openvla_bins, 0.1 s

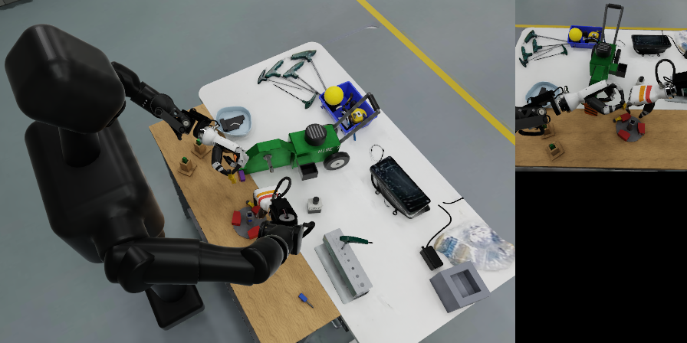R -5 125 1293, -50 48 72, -12 -86 49, 33, tips -41 125 185, -43 179 203, -47 126 145, -65 132 133, -87 137 128. L -80 7 1172, 4 81 -58, 96 -20 -22, 9, tips 36 114 196, 39 160 207, 41 119 149, 61 124 139, 84 127 136. Camera 1270, 0 -50 -86

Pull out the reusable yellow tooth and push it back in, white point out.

128 128 128 128 128 128 105 128 128 128 128 128 128 128 128 128 128 128 128 128 128 128 131 125 124 116 121 127 0 128 128 128 128 128 128 128 128 128 128 128 128 128 128 128
